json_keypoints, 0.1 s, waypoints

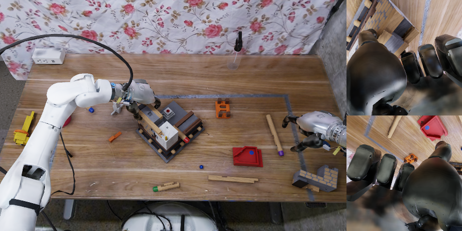R 468 -382 271, -3 26 -97, -99 -11 0, 69, tips -6 -132 242, -6 -216 242, 9 -150 145, 31 -152 139, 49 -153 126. L 612 104 168, -2 0 -100, 71 -71 -1, 60, tips -38 138 229, -39 212 227, -17 159 128, 3 163 122, 21 171 111. Camera 109 -12 1041, 49 1 -87, 2 -100 0
{"right": {"points": [470.8, -413.4, 386.6, 511.9, -377.5, 270.8, 423.5, -387.2, 270.6], "thumb": [-5.7, -132.1, 242.0], "index": [-6.3, -215.9, 242.1], "middle": [9.0, -149.6, 144.9], "ring": [30.6, -152.3, 138.6], "little": [49.4, -152.6, 125.9]}, "left": {"points": [613.9, 103.3, 287.9, 639.9, 75.4, 167.3, 583.7, 131.8, 168.5], "thumb": [-38.5, 138.0, 229.0], "index": [-39.4, 211.7, 226.7], "middle": [-17.0, 158.7, 127.9], "ring": [3.1, 162.6, 122.2], "little": [20.6, 170.9, 110.8]}}

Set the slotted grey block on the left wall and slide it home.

{"right": {"points": [470.4, -413.1, 387.0, 513.3, -377.8, 271.3, 422.6, -387.8, 270.5], "thumb": [-5.6, -132.4, 242.0], "index": [-5.8, -214.4, 242.2], "middle": [9.1, -149.6, 145.0]}, "left": {"points": [615.1, 98.1, 290.9, 626.3, 87.4, 170.5, 600.8, 112.8, 171.3], "index": [-39.4, 211.5, 226.7]}}
